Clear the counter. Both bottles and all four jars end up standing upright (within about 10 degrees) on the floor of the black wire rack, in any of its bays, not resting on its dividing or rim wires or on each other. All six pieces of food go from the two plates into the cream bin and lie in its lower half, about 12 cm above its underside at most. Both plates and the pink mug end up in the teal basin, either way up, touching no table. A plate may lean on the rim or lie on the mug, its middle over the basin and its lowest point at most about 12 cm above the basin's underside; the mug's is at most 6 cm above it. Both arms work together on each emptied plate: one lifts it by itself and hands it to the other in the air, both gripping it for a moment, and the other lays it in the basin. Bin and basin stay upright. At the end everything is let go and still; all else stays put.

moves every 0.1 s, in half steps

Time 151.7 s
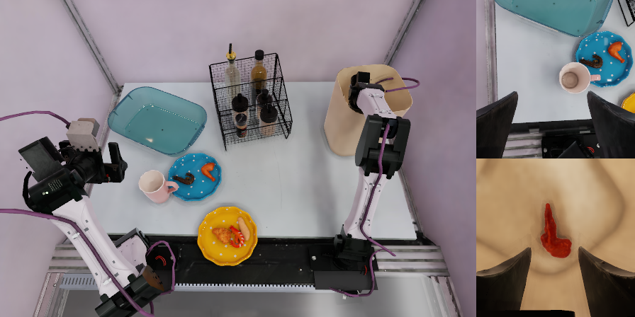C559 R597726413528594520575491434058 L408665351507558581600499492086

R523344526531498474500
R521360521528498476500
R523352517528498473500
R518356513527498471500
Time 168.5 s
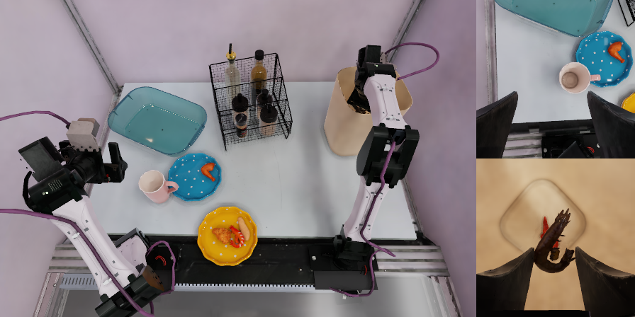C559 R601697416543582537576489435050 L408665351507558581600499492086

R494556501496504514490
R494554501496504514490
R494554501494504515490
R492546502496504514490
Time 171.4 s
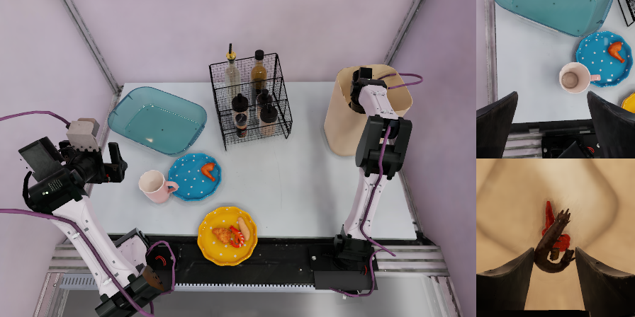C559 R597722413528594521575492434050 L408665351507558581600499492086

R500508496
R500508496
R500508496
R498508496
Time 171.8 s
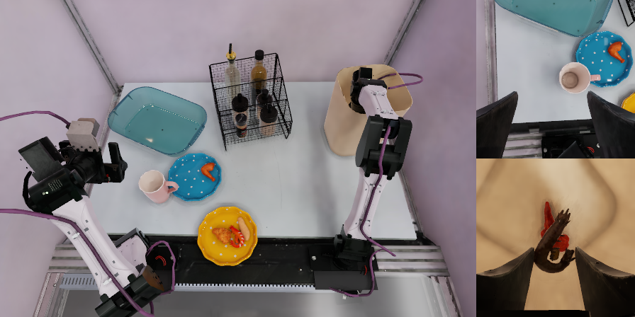C559 R598721413529593521575491434050 L408665351507558581600499492086

R498508496
R498508496
R498508496
R498508496
R498508496498500501515
R498508496498500501515
R498508496498500501514
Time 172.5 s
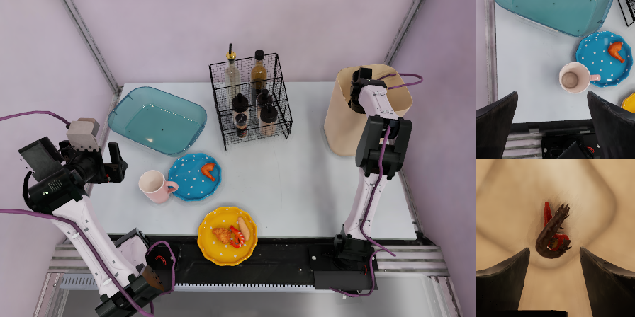C559 R598722413529593521575491434063 L408665351507558581600499492086

R498506496
hold
hold
hold
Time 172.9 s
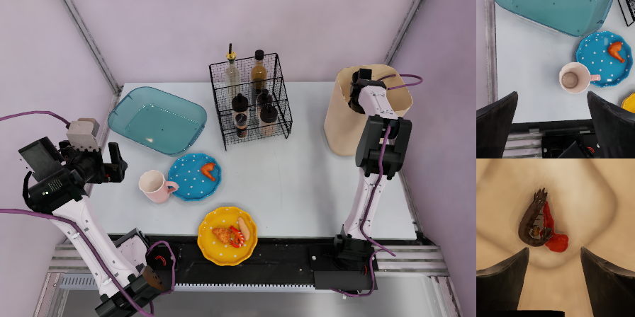C559 R597722412529594520575491434063 L408665351507558581600499492086

R505466509508498493500
R511432517517498489500
R520386523526498481500
R525340532536498473500
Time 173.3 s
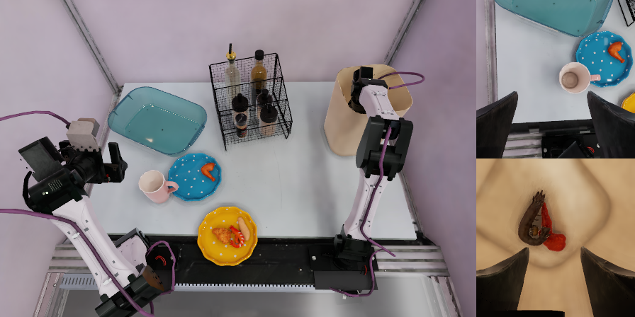C559 R599718413532592524574491433063 L408665351507558581600499492086

R522358531533498477500
R516346530534496474500
R511350519528494473500
R508338518531492469500
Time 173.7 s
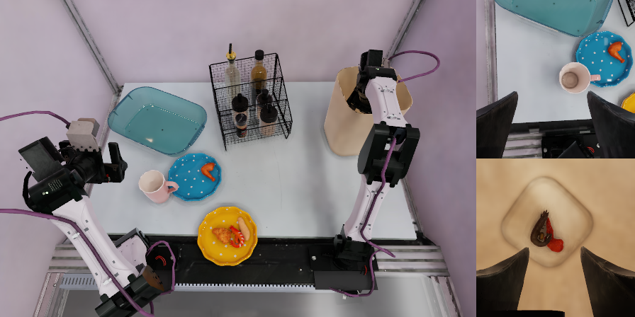C559 R602698418542582538573495432063 L408665351507558581600499492086

R507318517534492467500
R506356506527494474500
R508352502525496475500
R506354499522496474500
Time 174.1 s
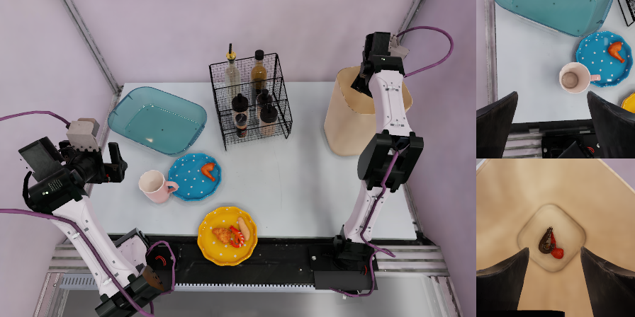C559 R603677421550570551573497432063 L408665351507558581600499492086

R497342499521494472471
R488334495521492472471
R461376483510486476479
R441428476497482481500
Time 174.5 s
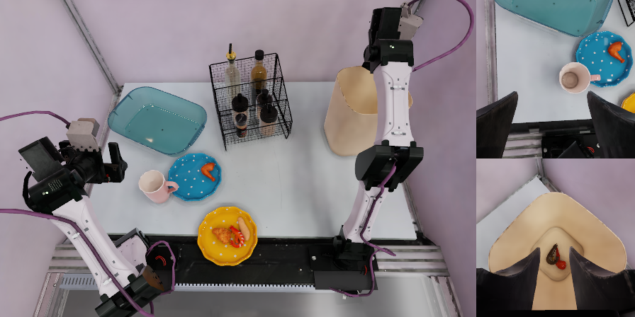C559 R600652422555555563575500434035 L408665351507558581600499492086

R420488471481478486500
R410502465478474489500
R410496465482474492500
R412492461484476493500
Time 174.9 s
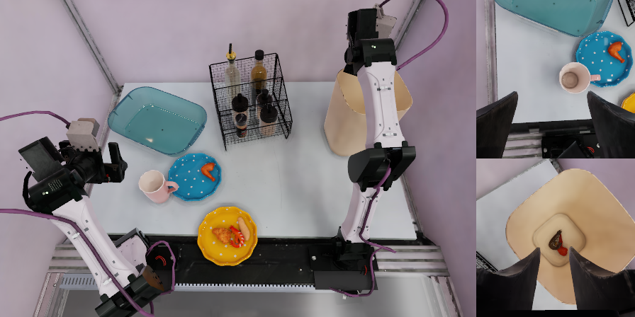C559 R586654419549560564583491444035 L408665351507558581600499492086

R415490458485476494500
R414490456487476493500
R417490457488476495500
R417492457488476495500
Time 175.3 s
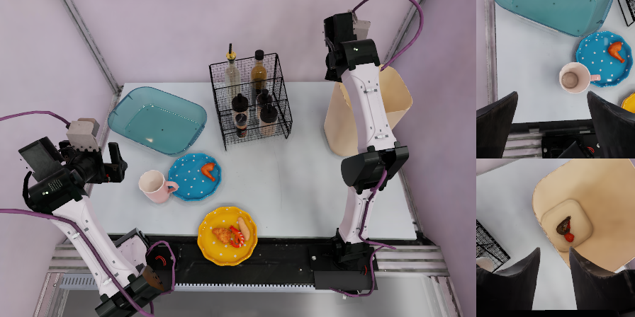C559 R571656415541564565589487456035 L408665351507558581600499492086

R418500459486476496500
R418506459486476499500
R417510461486476499500
R416514464485476502500
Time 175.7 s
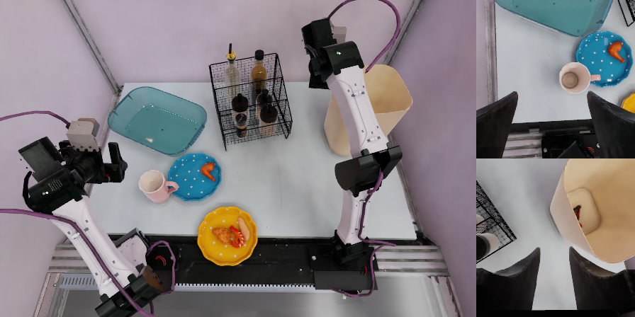C559 R560658411536567565593482467035 L408665351507558581600499492086

R413522466486476503500
R409528468484476504500
R408536471482476505500
R407546469480476504500
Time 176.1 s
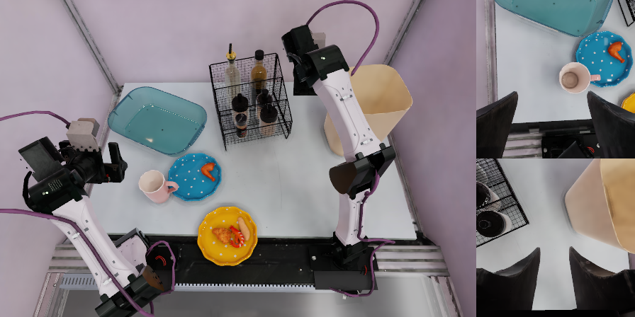C559 R547660406528571565596482479035 L408665351507558581600499492086

R408556471477476504500
R407564472477476504500
R407570472474476503500
R407572472474476503500
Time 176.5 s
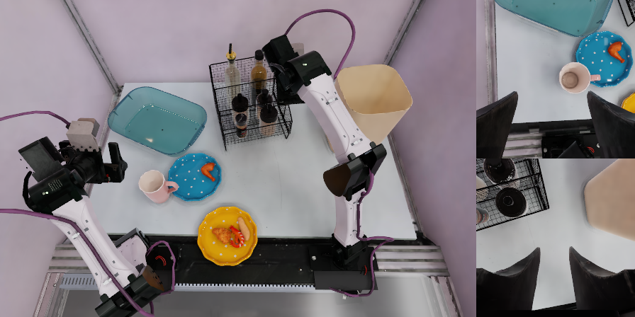C559 R533666402518576562598482493035 L408665351507558581600499492086

R408568473476476502500
R408570471476476502500
R411570467478474501500
R410572465478474501500
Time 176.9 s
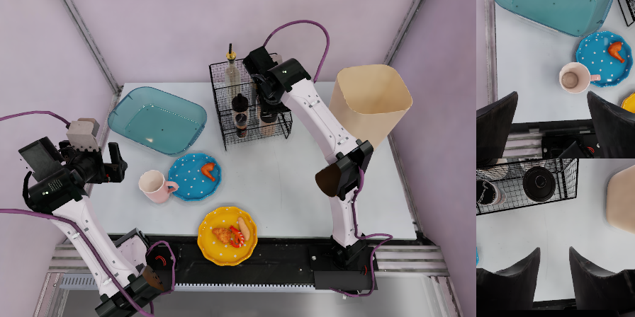C559 R521673397511581557598482507035 L408665351507558581600499492086

R409570468479474503500
R406568474481476503500
R406570474481476503500
R408570473483474502500
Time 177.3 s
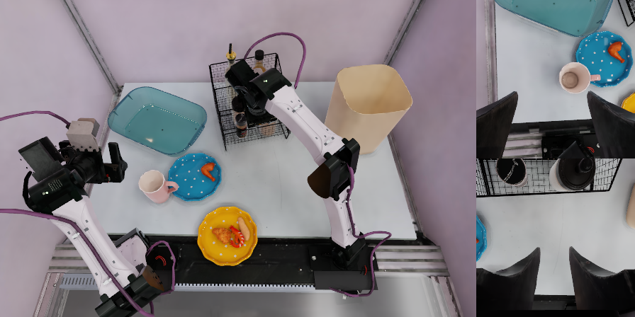C559 R509681393505585552597483519035 L408665351507558581600499492086

R407570472483474502500
R408570471484474504500
R407570472484474504500
R407570469484472504500
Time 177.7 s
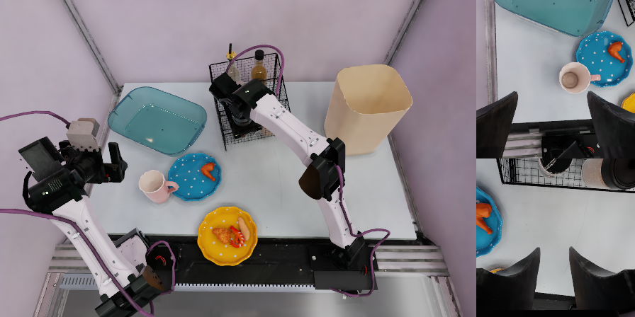C559 R499688389500588547595485528035 L408665351507558581600499492086

R409570468484472504500
R408568466484470504500
R408566466487470505500
R408566466487470505500
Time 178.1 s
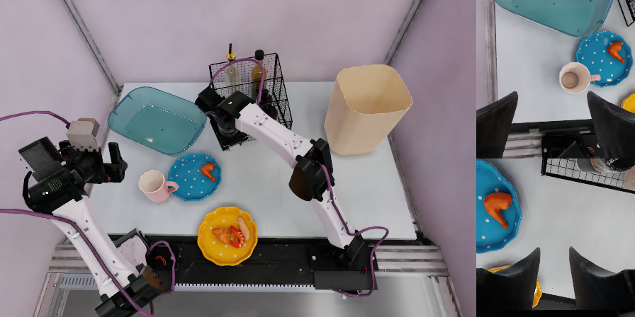C559 R487699384494591540591488540035 L408665351507558581600499492086

R406562467488470507500
R407558469489470509500
R428540478491476509500
R434532479493476508500
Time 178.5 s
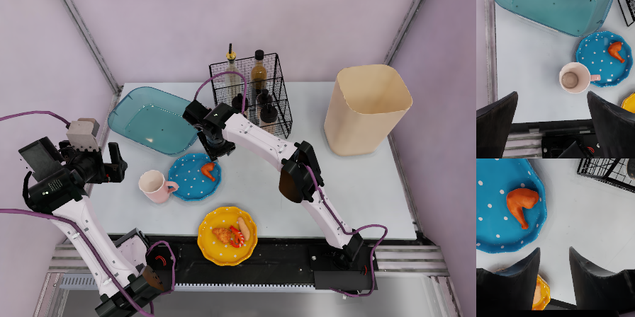C559 R477708379489593535586492550035 L408665351507558581600499492086

R439528481494478510500
R437528482496478509500
R445530480495480507500
R451528481494482506500
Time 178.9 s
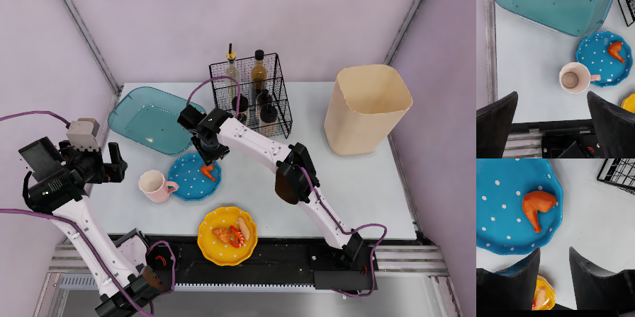C559 R471711377485593532583495555035 L408665351507558581600499492086

R455524484494484506500
R458518486497484506500
R460518486496486505500
R464518484496486505500
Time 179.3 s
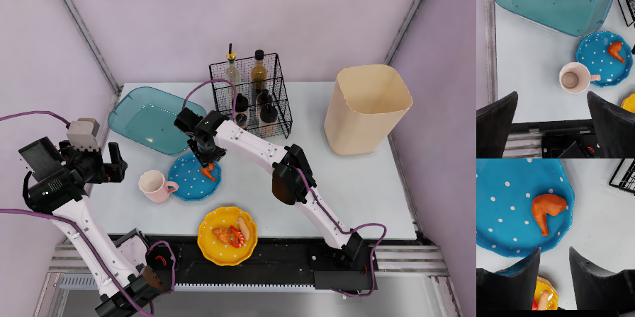C559 R468713376482593531582496557035 L408665351507558581600499492086

R464520485496486505500
R468522483495486503500
R470520487495486503500
R473518488496488502500
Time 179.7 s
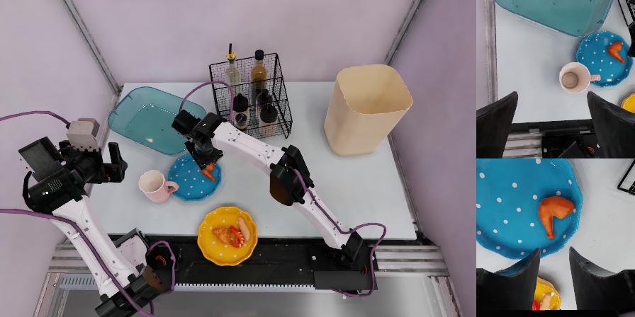C559 R466714375481594530581497559035 L408665351507558581600499492086

R476514490496488502500
R481508490497490504500
R481506490497490504500
R482506492497490504500
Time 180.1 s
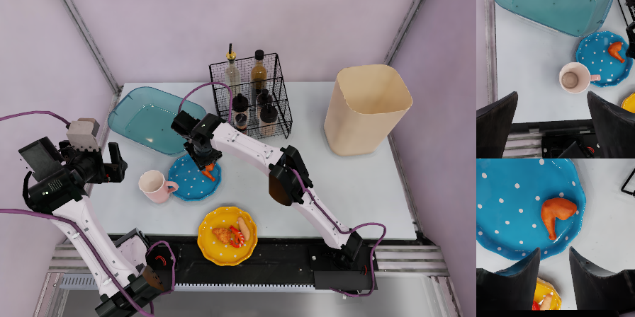C559 R465715375480594529580498560035 L408665351507558581600499492086

R484506491496492502500
R488506495498494501500
R494504497
hold
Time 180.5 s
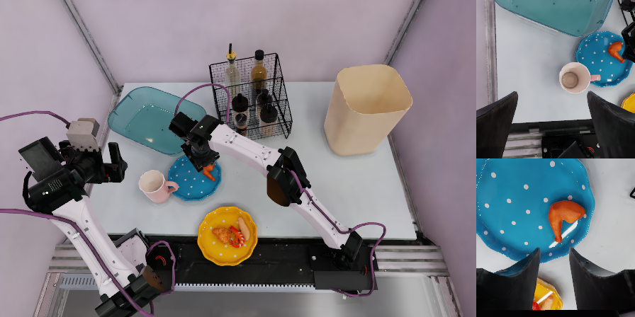C559 R463716374478594528578499563035 L408665351507558581600499492086

hold
R504500500
hold
R504500500
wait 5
R504530500500490500500
R506560499500480500500
R504564500500476500500
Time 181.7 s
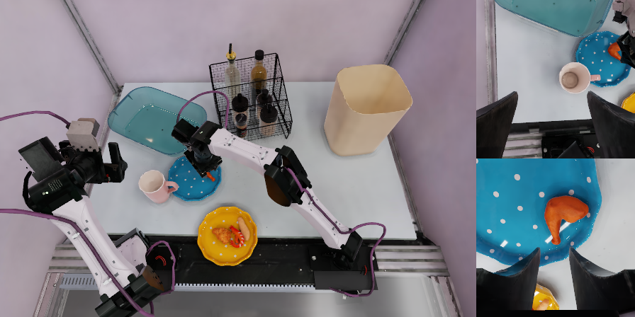C559 R465723373482595524576498565035 L408665351507558581600499492086

R489548509506480511500
R470530521511484519500
R472522520511490519500
R477508517508494514500
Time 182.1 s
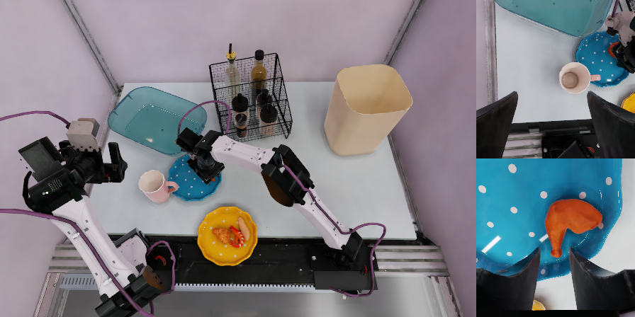C559 R466732371480595522570498572035 L408665351507558581600499492086

R477508517507496512500
R479508516506498511500
R484510513502498508500
R487510509502498508500
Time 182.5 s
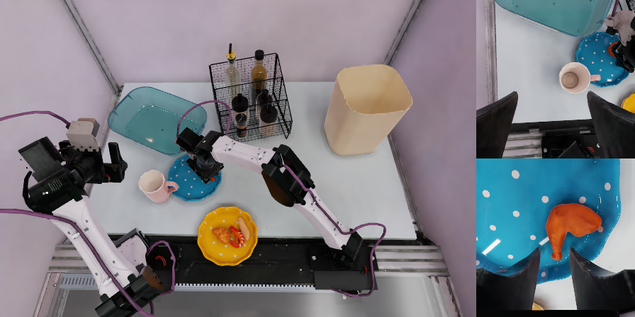C559 R465732372478595524569498572035 L408665351507558581600499492086

R487510509502498508500
R491510509501500506466
R491510509500500504466
R492510507500500504478
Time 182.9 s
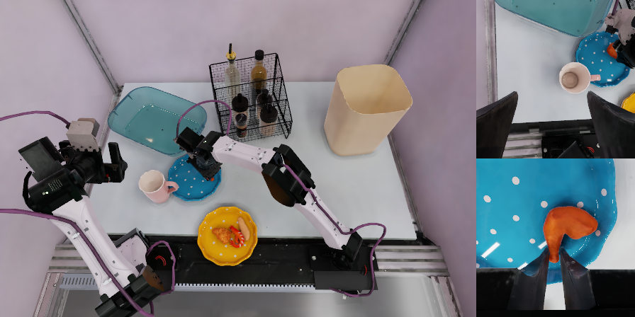C559 R464732373476594525569498573013 L408665351507558581600499492086

R495510503499500503489
R498510501498500501489
R499510503498500501489
R499476503
R502440504
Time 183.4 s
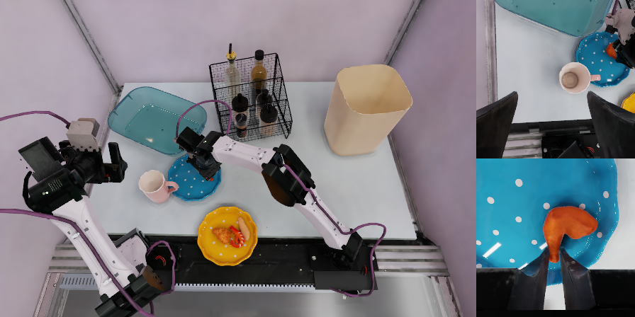C559 R464732373475593525568499573013 L408665351507558581600499492086

R522406511501508497490
R546372521504516495490
R585368531506526490490
R619366537509536488490
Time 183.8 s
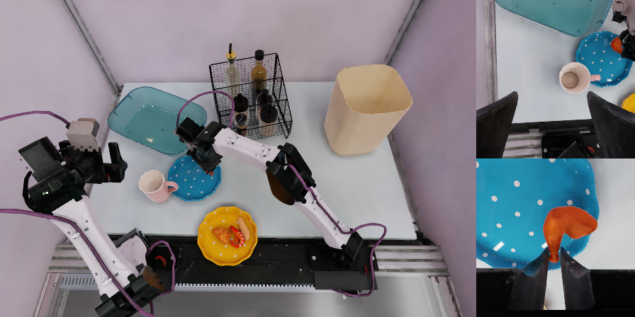C559 R467724376477594525571499570013 L408665351507558581600499492086

R601380529509532491490
R603370530515534494490
R606376526515534494490
R623378528516540491490
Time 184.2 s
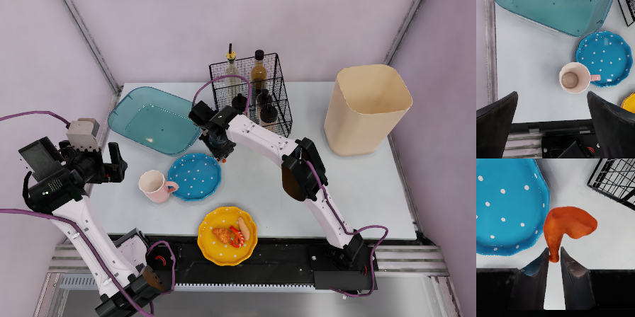C559 R479712382482593531580495560013 L408665351507558581600499492086

R603398521514532492490
R612394525514536492490
R616394523517536493490
R630388524516540491490
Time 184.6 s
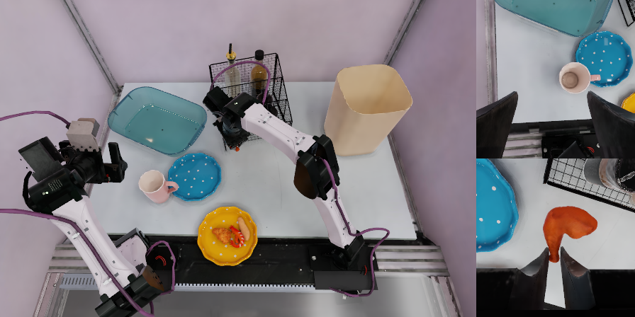C559 R491702388488592538588492547013 L408665351507558581600499492086

R610400517515532494490
R613394518518534495490
R614390517519534494490
R630386520521540493490
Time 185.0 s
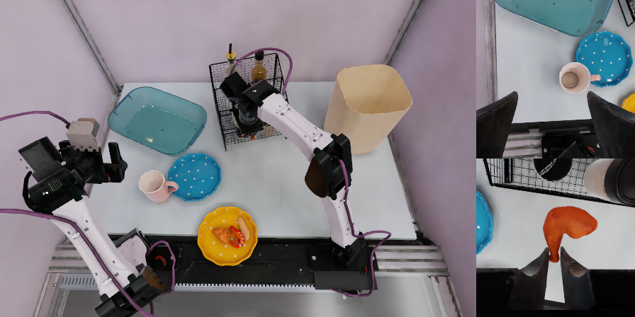C559 R504694393495590544593488534013 L408665351507558581600499492086

R610400513519532494490
R613390515523534496490
R603390512523532496490
R606390510523532496490
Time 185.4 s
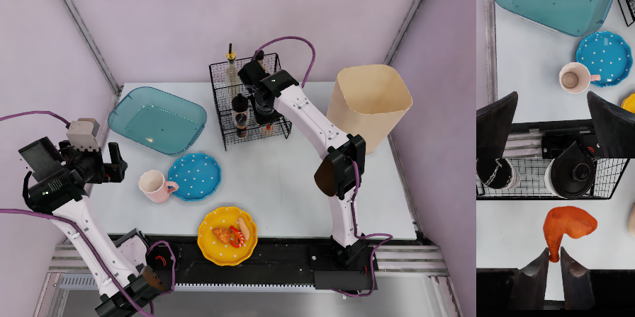C559 R517686398503587549597486521013 L408665351507558581600499492086

R610390513523534496490
R612394509523534496490
R611394507523532496490
R609396504523532496490
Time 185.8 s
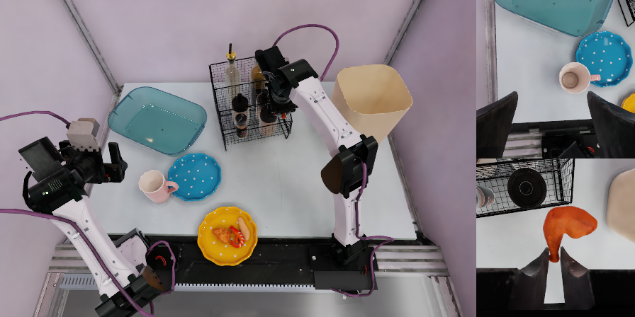C559 R530679404510584554599484507013 L408665351507558581600499492086

R609396504526532497490
R610396501525532495490
R611398498525532495490
R609398499528532496490
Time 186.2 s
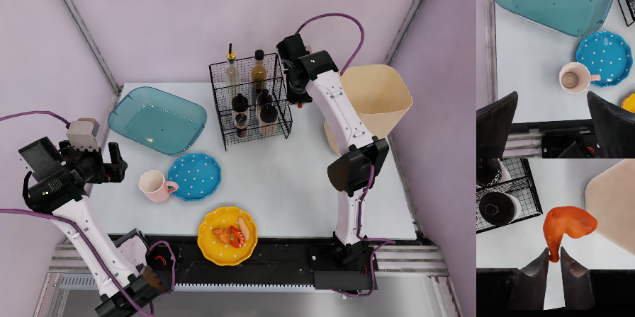C559 R543672408517580558599484493012 L408665351507558581600499492086

R611404498527534494490
R610406496527534494490
R609404499528534493490
R609406499529534495490
